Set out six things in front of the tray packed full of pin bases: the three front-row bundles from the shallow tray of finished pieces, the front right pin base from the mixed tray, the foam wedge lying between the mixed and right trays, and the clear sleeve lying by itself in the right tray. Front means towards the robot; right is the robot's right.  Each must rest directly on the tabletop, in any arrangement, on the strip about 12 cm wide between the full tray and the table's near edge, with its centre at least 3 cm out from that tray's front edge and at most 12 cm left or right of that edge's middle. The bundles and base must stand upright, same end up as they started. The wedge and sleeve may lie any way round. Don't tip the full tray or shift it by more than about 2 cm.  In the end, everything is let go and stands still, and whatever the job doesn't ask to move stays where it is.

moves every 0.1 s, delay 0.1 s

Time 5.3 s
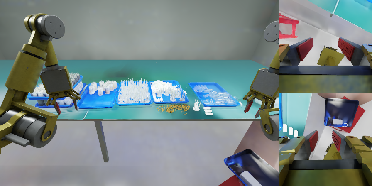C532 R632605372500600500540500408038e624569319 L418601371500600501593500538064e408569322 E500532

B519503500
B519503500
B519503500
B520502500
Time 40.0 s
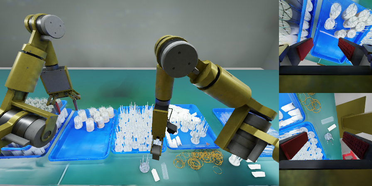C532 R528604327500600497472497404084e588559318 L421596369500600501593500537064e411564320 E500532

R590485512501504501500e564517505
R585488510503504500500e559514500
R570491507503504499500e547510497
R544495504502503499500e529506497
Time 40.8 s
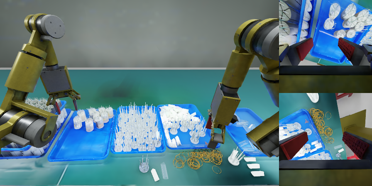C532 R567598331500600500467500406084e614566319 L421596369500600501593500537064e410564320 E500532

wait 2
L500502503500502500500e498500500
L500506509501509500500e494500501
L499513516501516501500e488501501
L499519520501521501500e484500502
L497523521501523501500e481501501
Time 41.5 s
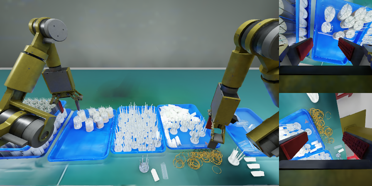C532 R567598331500600500467500406084e614566319 L421601375500600503599500515064e407564320 E500532

L496526519500522501500e481501501
L495525516500520501500e483501501
L495521512500516500500e486501500
L496514507500509500500e491501500
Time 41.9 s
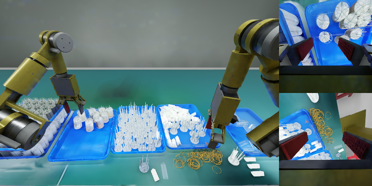C532 R567598331500600500467500406084e614566319 L420611382501600503599500485064e401564321 E500532

L497506502e497500500
hold
hold
hold
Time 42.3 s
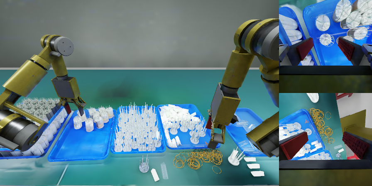C532 R567598331500600500467500406084e614566319 L420612383500600503598500482064e399564321 E500532

hold
L499503499498500501500
L499506497496499501500
L499509498
L500512500
L500514500
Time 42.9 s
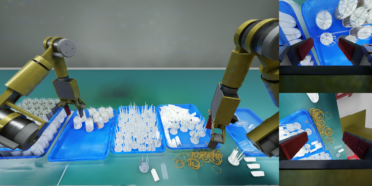C532 R567598331500600500467500406084e614566319 L419617382500600499599500483064e399566321 E500532

L500515500
L499515500
L499509499
L500503499500500500470
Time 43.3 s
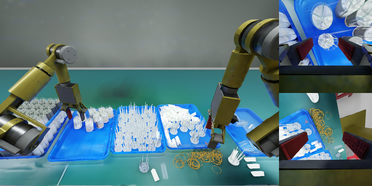C532 R567598331500600500467500406084e614566319 L419622382500600499599500483064e399569320 E500532

L500501500500500500470
L500500500500500500477
hold
hold
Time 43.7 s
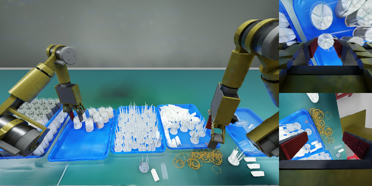C532 R567598331500600500467500406084e614566319 L420621382500600500598500483040e399568320 E500532

hold
L500483500500500500506
L500465500
L501458501503500500500
L501475500
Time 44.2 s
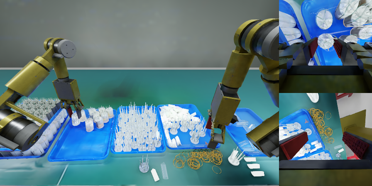C532 R567598331500600500467500406084e614566319 L418611382499600501599501483040e401564321 E500532

L501493500e515502499
Le512503499
L503501499
hold
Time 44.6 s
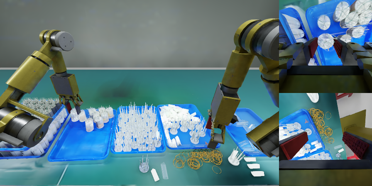C532 R567598331500600500467500406084e614566319 L419608382499600502599501483040e404563321 E500532

hold
hold
hold
hold
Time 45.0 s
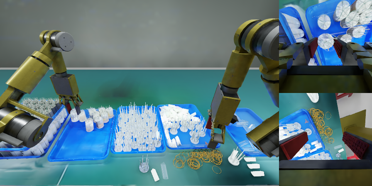C532 R567598331500600500467500406084e614566319 L419609382499600502599501483040e404563321 E500532

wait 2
L501488499502506499500
L501488499502506499500
L501496500
hold
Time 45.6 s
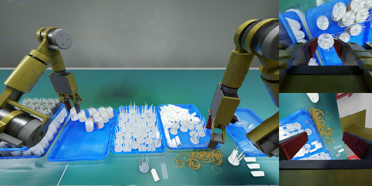C532 R567598331500600500467500406084e614566319 L419606382500600504598501478040e404563321 E500532

hold
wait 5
L502498500501501500500e499500500
L508494501502505499500e497500500
L515488500504510497500e494499500
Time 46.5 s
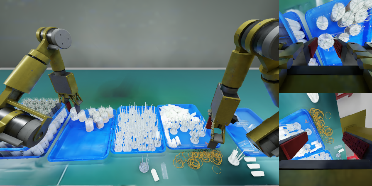C532 R567598331500600500467500406084e614566319 L421605381501600504597500475040e403563321 E500532

L523483497506514497500e490501500
L529481492507518497500e488501500
L533482483507523498500e486501500
L535486472506526500500e485501500
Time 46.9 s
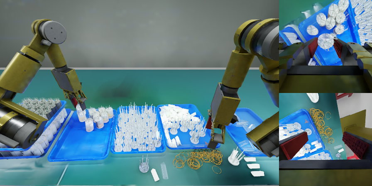C532 R567598331500600500467500406084e614566319 L433597378509599513586499450040e399563321 E500532

L534492461504529501500e484501500
L530500450502531503500e484501499
L523508442500532505500e484502499
L514514436498531506500e485502499
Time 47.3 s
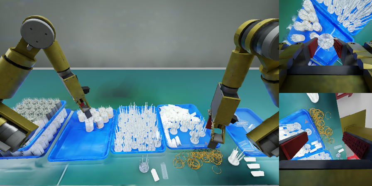C532 R567598331500600500467500406084e614566319 L447596357511599512555504417040e392563320 E500532

L505518435497529507500e486501498
L497519439496526508500e488501499
L492518448495522508500e491500499
L491514461496516506500e493500499
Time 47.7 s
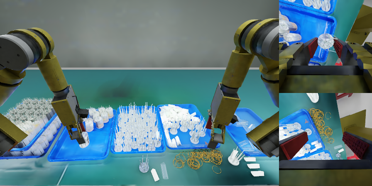C532 R567598331500600500467500406084e614566319 L446604331503600503519502402040e388563320 E500532

L493508477498509503500e496501499
L497503491499503501500e498501500
hold
hold
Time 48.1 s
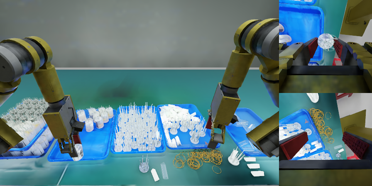C532 R567598331500600500467500406084e614566320 L445606325500600500511500401040e387564320 E500532

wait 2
L511502501499501500500e509500502
L541509503498502499500e533502505
L575517503497503499500e561503506
L594523499498503500500e578502501
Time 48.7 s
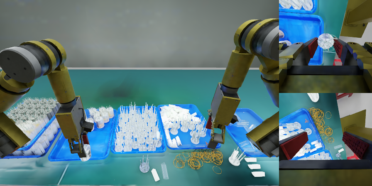C532 R567598331500600500467500406084e614566319 L461610327501600498509498400040e400564320 E500532

L594524494501504501500e581500494
L579520492503504501500e569498489
L551512493502503501500e544498490
L519504496e518499495
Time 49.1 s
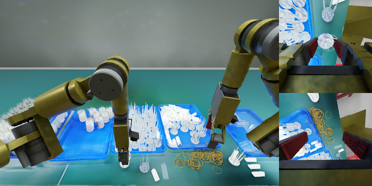C532 R567598331500600500466500406084e614566319 L493618324500600500503500400040e425564319 E500532

L504500498
hold
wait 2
L500506501
L501512502
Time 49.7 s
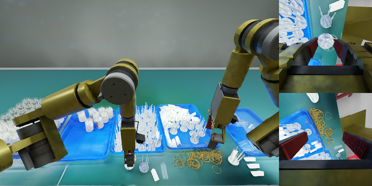C532 R567598331500600500467500406084e614566319 L494619324500600500504500400040e428565317 E500532

L501511502501500499500e506523496
L500505501501500499517e506520496
L502502498499500499517
L500500499500500500514
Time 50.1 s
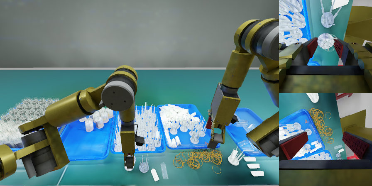C532 R567598331500600500467500406084e614566319 L494622325500600501504501400051e429570317 E500532

L500499500500500500505
hold
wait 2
L500488500500500498500
L500475500500500496500
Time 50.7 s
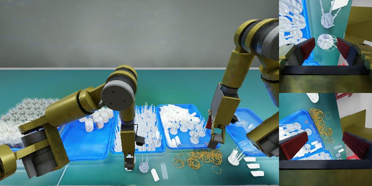C532 R567598331500600500467500406084e614566319 L494620325501600500504500400055e429570317 E500532

L501470500500500496512e503494499
L501470500500500496512e504495499
L502482499500500497509
L500495500
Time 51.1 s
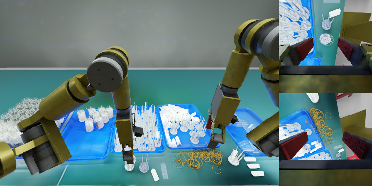C532 R567598331500600500467500406084e614566319 L495609325507600500504500400065e430567317 E500532

L500500500
hold
hold
L499498507501498499500e498500500
L495494526502493497500e495501501
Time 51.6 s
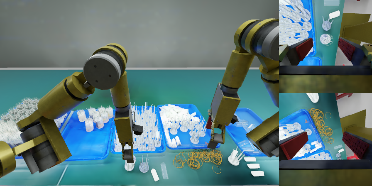C532 R567598331500600500467500406084e614566319 L494609325507600501505501400065e429567317 E500532

L486491549502486496500e492502502
L473489566502479496500e489503502
L458491574502474497500e487503503
L442496573501472498500e484505503
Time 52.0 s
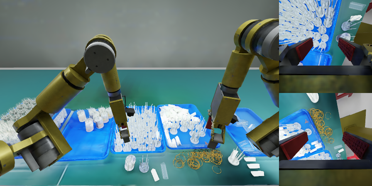C532 R567598331500600500467500406084e614566319 L484605351512599508533503406065e425568318 E500532

L429503565499472499500e484506502
L424510552497473501500e485506502
L425515536495475502500e486505501
L434517522495480503500e489505501
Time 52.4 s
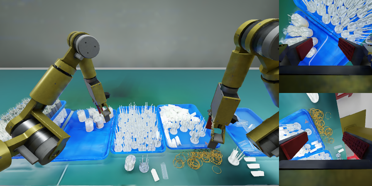C532 R567598331500600500467500406084e614566319 L453608375507599508567502426065e419570318 E500532

L450515511495486503500e492504500
L471510504496492501500e495502500
L489504501498497500500e498501500
L498501500
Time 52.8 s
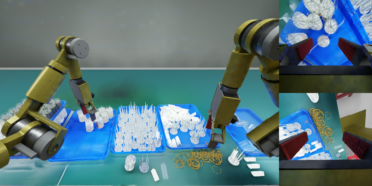C532 R567598331500600500467500406084e614566319 L438613378503600504577500436065e417571319 E500532

hold
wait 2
L496500498
L492499497501499500500
L495506498
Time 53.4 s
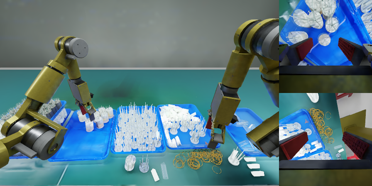C532 R567598331500600500467500406084e614566319 L437612377503600504577500436065e415572319 E500532

L499513499e488510501
L500515500e486509501
L497515500
L499515500
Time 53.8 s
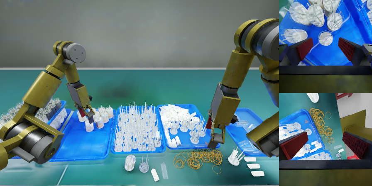C532 R567598331500600500467500406084e614566319 L436618377503600504577500436065e412576318 E500532

L500515500
L500509500
L500503499500500500470e492499501
L500500500500500500470e492497502
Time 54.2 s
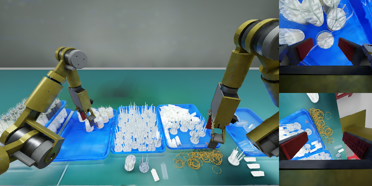C532 R567598331500600500467500406084e614566319 L437621377504600504577500436059e411579318 E500532

L498500500500500500477
hold
hold
hold
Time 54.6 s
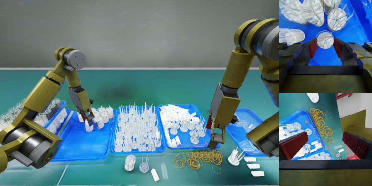C532 R567598331500600500467500406084e614566319 L436621377503600505577500437039e410578318 E500532

L500485494500500500507
L501470488
L501463477
L502462466
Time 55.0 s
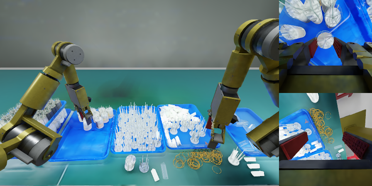C532 R567598331500600500467500406084e614566319 L436612371503600504577500437039e410576319 E500532

L503461463e501490502
L504459463e500484503
L500476480
L501493496
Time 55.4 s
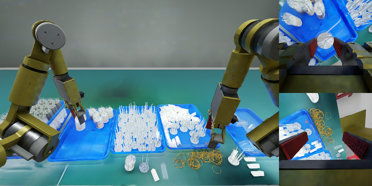C532 R567598331500600500467500406084e614566319 L437597357503600505577501436039e412573319 E500532

hold
hold
L507501499501503500500e500500500
L526505493503511500500e501503500
L548513481503520501500e502507500
